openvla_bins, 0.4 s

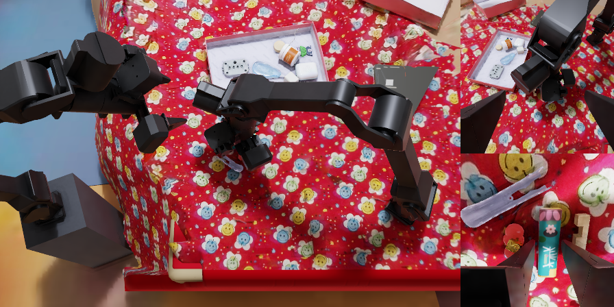R 26 -32 986, -2 31 95, -45 -85 26, 29. L -104 -95 732, 71 -3 70, 38 86 -35, 86. Camera 934, -2 -35 -94

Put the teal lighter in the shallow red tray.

128 128 128 128 130 129 0 128 128 128 128 128 128 255
